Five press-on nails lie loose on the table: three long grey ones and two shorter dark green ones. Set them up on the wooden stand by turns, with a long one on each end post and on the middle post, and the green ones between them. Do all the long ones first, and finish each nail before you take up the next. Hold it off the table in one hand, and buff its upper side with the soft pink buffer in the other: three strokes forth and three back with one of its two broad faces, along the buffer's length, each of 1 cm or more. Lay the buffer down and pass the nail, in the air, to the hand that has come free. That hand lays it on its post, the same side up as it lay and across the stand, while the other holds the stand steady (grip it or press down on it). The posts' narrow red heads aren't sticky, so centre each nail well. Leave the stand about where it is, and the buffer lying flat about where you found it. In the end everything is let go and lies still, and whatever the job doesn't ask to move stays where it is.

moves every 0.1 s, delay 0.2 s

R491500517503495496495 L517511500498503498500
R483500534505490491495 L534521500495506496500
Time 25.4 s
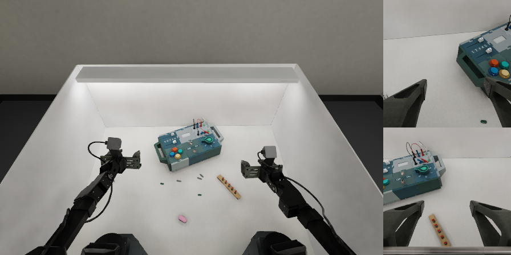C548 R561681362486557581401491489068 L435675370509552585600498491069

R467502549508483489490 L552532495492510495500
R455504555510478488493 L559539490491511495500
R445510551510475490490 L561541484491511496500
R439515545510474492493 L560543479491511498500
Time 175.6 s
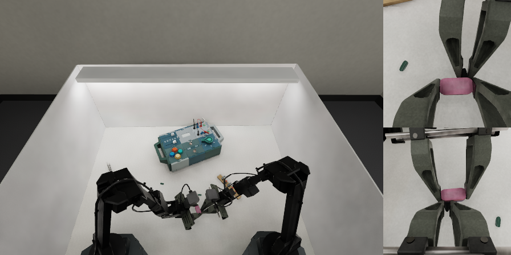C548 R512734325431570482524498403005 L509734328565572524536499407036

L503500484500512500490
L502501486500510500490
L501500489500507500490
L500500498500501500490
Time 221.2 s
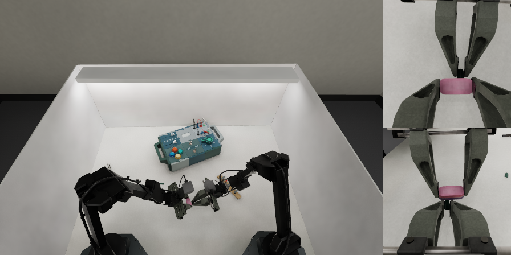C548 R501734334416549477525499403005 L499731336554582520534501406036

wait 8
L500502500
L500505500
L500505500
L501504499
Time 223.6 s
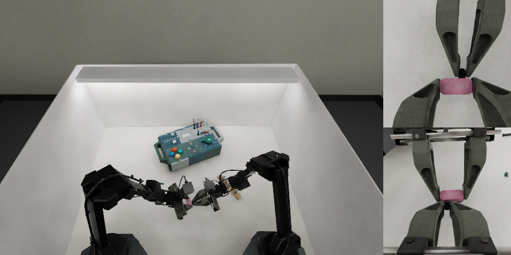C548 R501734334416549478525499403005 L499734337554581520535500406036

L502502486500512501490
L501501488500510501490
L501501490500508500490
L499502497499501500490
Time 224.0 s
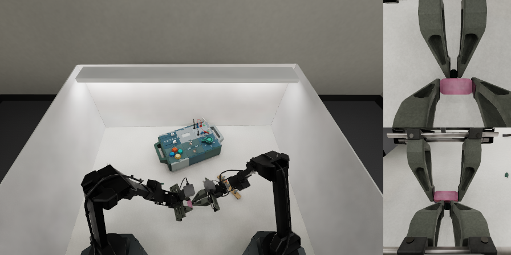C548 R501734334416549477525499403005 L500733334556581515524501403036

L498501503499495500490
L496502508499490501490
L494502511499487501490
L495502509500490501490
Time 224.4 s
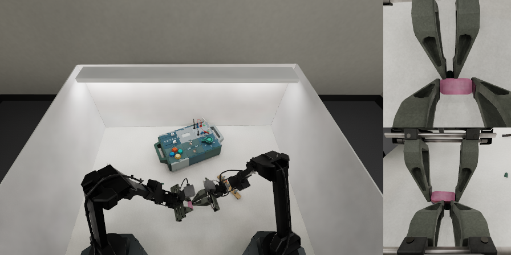C548 R501734334416549478525498403005 L500733334557581515525500403036

L496501507500493500490
L498502499500500501490
L500502493500505501490
L501502488500510501490
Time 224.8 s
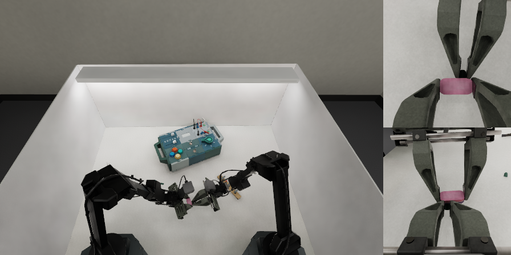C548 R501734334416549478525498403005 L499733337555581521535500406036

L502501485500513500490
L501502486500512501490
L500502488499508501490
L499501497499501500490
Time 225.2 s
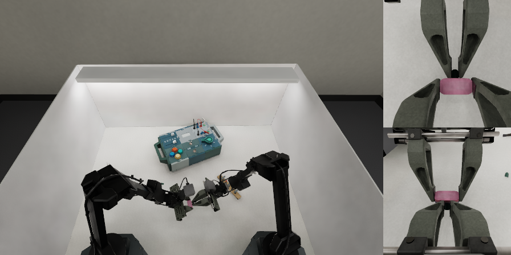C548 R502734334416549477525498403005 L500733334556581515525501403036

L498501503500495500490
L496501508500490500490
L495501510500488500490
L495502507499490501490
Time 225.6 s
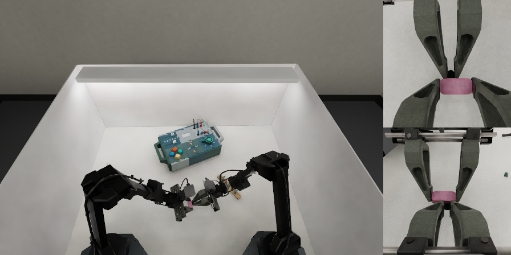C548 R501734334416549478525498403005 L500733334556581516525501403036

L495502504499493501490
L498502497499500501490
L500502491500507501490
L502501487500511500490
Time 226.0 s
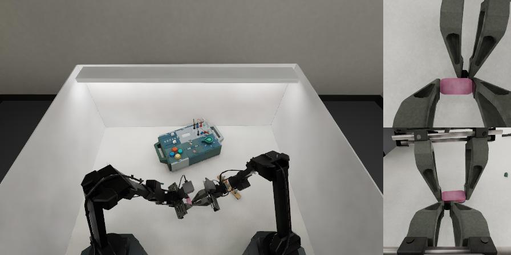C548 R501734334416549478525498403005 L499733338554581521536500407036

L503501484500513500490
L501501485499511500490
L500502488499509501490
L498502496500501501490
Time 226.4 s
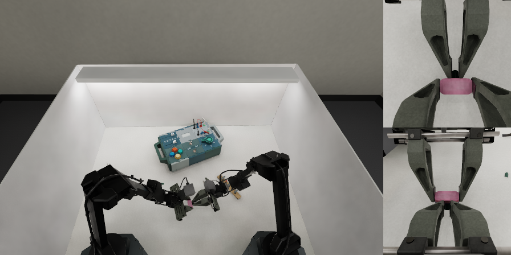C548 R501734334416549478525498403005 L500733334556581515525501403036

L497501504500495500490
L496502507500491500490
L495501510499488500490
L494502508499490501490
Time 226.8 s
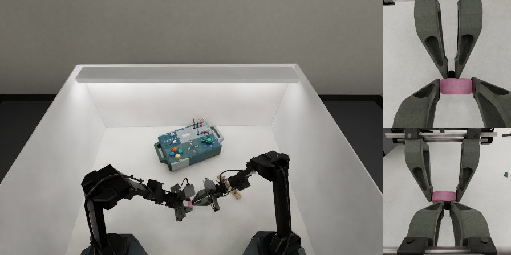C548 R501734334416549478525498403005 L500733334556581516525501403036

L495502505499493501490
L496501503500496501490
L497501501
L498501499
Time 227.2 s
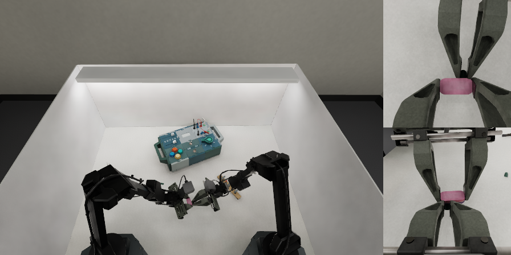C548 R501734334416549478525498403005 L499733337554581521536500407036

L498501498
L498501498
L498502498
L498501498
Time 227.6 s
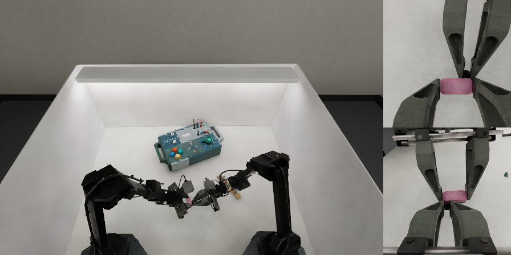C548 R501734334416549478525498403005 L499733338554581522538500407036

L499501498
L499501498
L498501498
hold
L494496496500499500490
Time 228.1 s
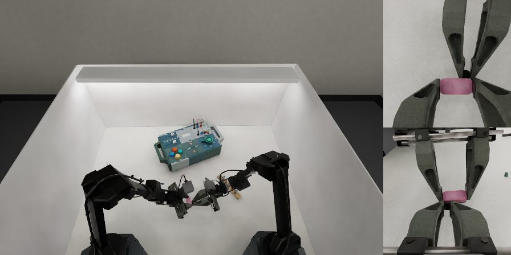C548 R501734334416549478525498403005 L499733338554581522537501407036

L488492493500497500490
L488494490500492500490
L492497491501488499490
L496501490500486499490
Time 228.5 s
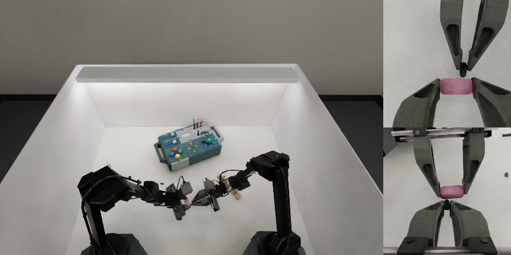C548 R501734334416549478525498403005 L496733336552582523539501408036

L497502489499484499490
L498502490500483498490
L497504489500482498490
L496506489500480498490
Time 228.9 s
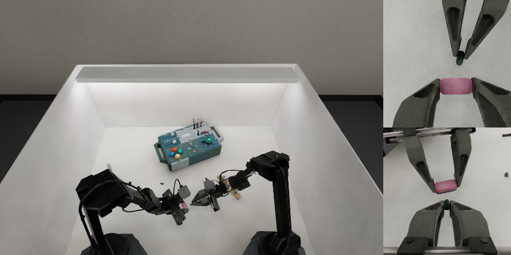C548 R501734334416549478525498403005 L494734332548582531553502415036

L494509488500479499490
L493511485500477500490
L492512484500474500490
L493516486500479500490
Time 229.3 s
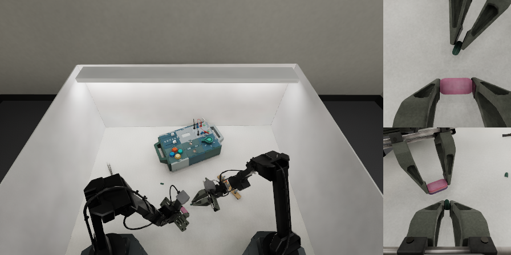C548 R501734334416549478525498403005 L493736329542581540568501427036

L494519491500484500490
L496517497501491500490
L500513501501495499490
L503507503
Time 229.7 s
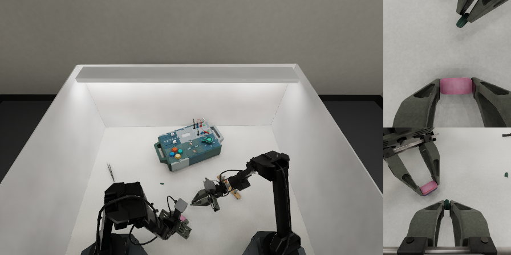C548 R501734334416549478525498403005 L490741322530582548584501445036

L504502502
L505500502
L504499502
L504499502
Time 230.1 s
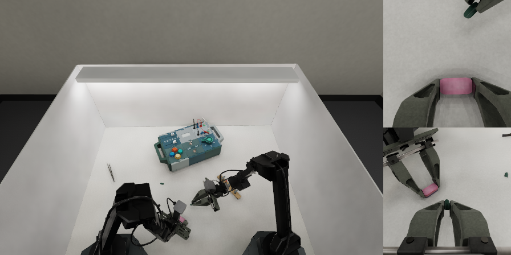C548 R501734334416549478525498403005 L489745322528582549586501449036

L505499502
L503499501
L503499500
hold
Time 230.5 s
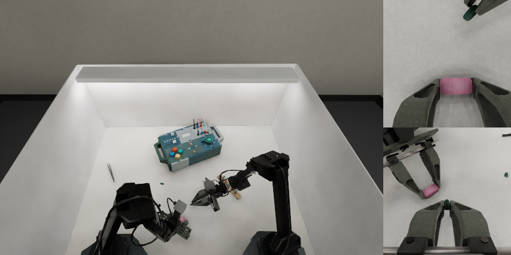C548 R501734334416549478525498403005 L489745323528582550586501449036

hold
L501500501500500500526
L500500500500500500526
L500500500500500500521
hold
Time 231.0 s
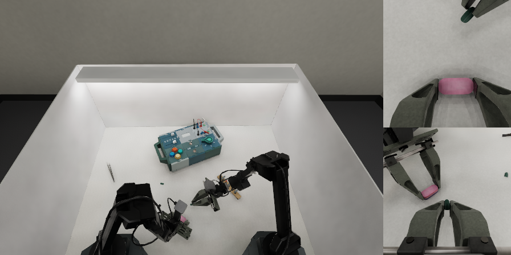C548 R501734334416549478525498403005 L490745323529582550586501449039

hold
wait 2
L499489500500501500500
L500477501501502500500
L500476505504509497485
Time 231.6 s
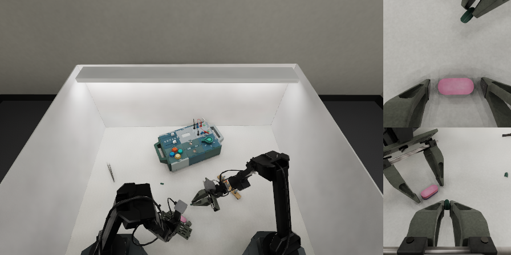C548 R501734334416549478525498403005 L490745323529582550586500449060

L498482507506516495485
L496490511508521493481
L498492512509523492488
L497497510508524491483
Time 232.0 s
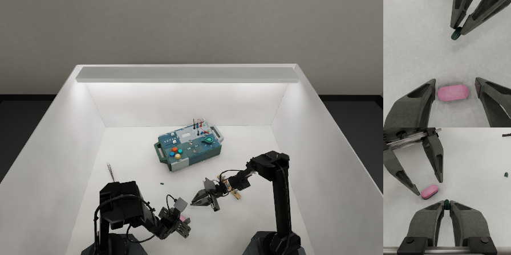C548 R501734334416549478525498403005 L492738324537579550580500441046

L498498508507524491488
L498499507506524490491
L498499506505525490500
L500498507505525489500
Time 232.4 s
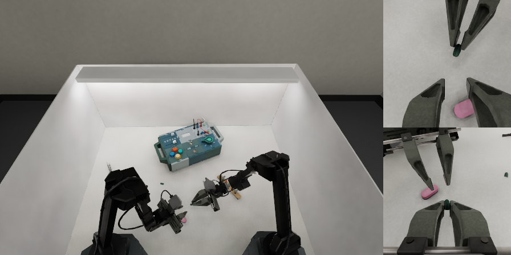C548 R501734334416549478525498403005 L492735330561566544558501419024

L503497508505525488500
L509498506503518492500
L513498505502510496500
L512499500501505498500
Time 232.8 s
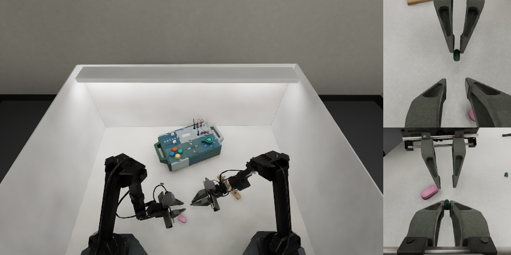C548 R501734334416549478525498403005 L492735333577557530536501407021

L506500499
hold
hold
hold
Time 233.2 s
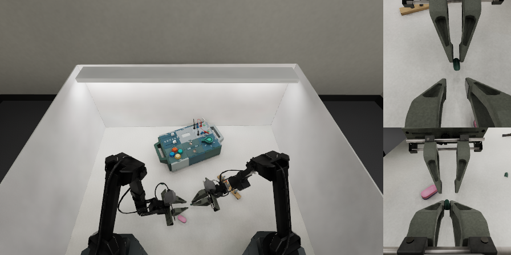C548 R501734334416549478525498403005 L495735334581553524528501404021

L503500500
L507500500
L509501501
L509501500
L508501501
L507501502
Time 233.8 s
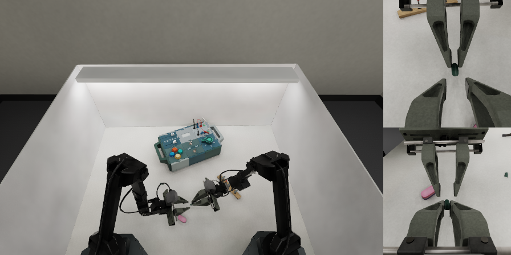C548 R501734334416549478525498403005 L497734334582552524527501404021

L505501502
L504501501
L502501500
hold
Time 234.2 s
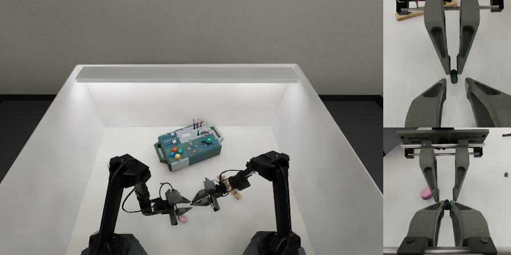C548 R501734334416549478525498403005 L500735335582552524527501404021

L501501500500500501479
L500501501500500501479
L501500501500501500492
hold
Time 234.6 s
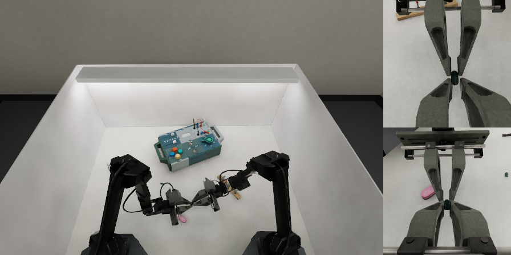C548 R502734334416549478525498403005 L501735335581553524528501404007

hold
hold
hold
hold
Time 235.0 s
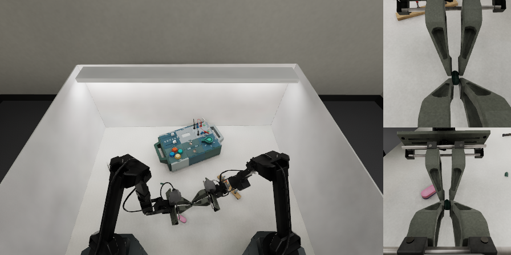C548 R502734334416549478525498403005 L501735335582553524527501404006

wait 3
R500500500500500500514
R499500500500500500514
R499500501500500500510
hold
L499499502
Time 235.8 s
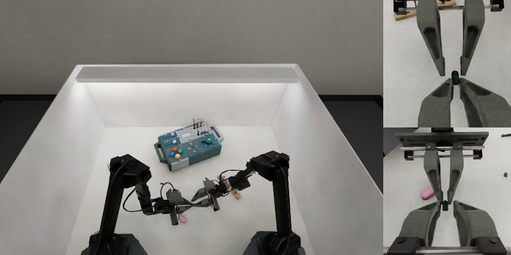C548 R501734334416549478524498403016 L501735335582553523526501404006

hold
hold
R510496503 L498498501
R520491505500501499500 L498497501
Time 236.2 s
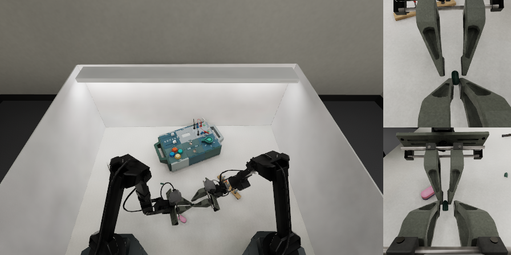C548 R501734334416549478525498403018 L501735335582553523526501404006

R539491510501509499494 L514495511500496500496
R553494512500518498494 L528493520501492500496
R568499513500526497492 L550492531501489500496
R575501512499531497495 L562491539501487500496
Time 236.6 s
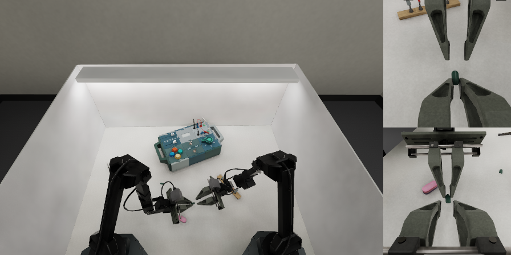C548 R509732336415550482520499402014 L503735337581554525530500405006

R581503512499535496491 L569490544502485499496
R582504511498536496494 L571490546502484499496
R574505509498533497500 L564494541500485499496
R566506506497529498500 L558495537500487500496
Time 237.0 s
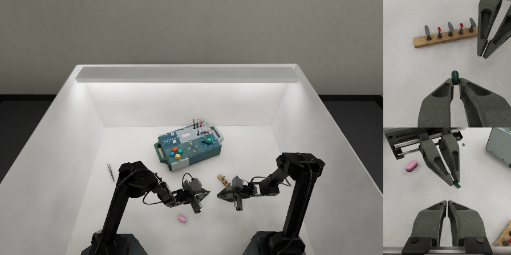C548 R535732343417553514483500401000 L523732351575553538545501411006

R548511503498521498500 L545501530500491500496
R532515500498514499500 L535505523500494499496
R514519496498507500500 L522508515501497499496
R505520495497504501500 L514509509
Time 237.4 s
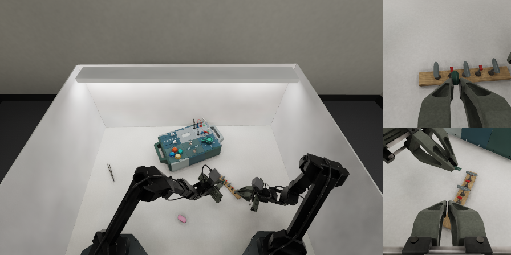C548 R555733348426556538454501411000 L540732362569554548557500418006

R501514495498502501500 L508504506
R501507497 L506499503
R501503497 L506494503
R502502498 L505494502
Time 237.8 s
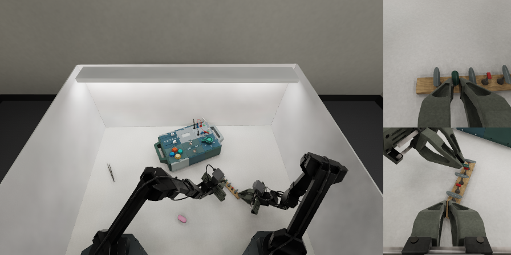C548 R558739348429557541450499414000 L544737366568554550559499420006

R502502498 L505494502
R502502498 L504494503
R502502498 L504495502
L502497501
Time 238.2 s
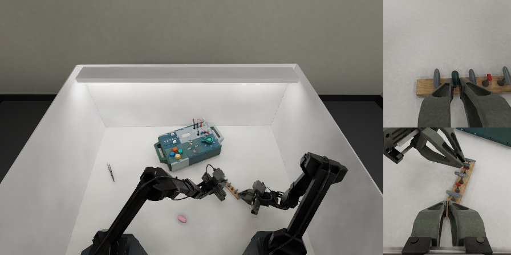C548 R558739348429557541449499414000 L545737366568554550559500419006

L502497500
L501498500
L501498500
L501498501
L501498501
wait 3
R500503501
R500505501
R500505501
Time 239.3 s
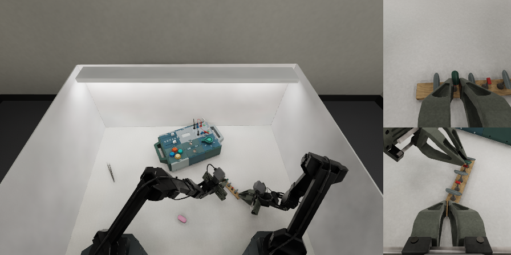C548 R558740347429557542449499414000 L546736367569553550559500419006

R501505502
R501505503
R501504503
R501504503
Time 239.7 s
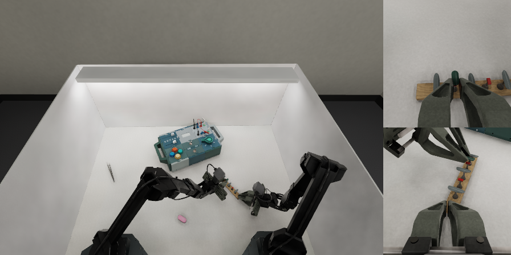C548 R558742347429557541449498414000 L546736367569553550559500419006

R500504503
R501504503
R501504502
R500500500
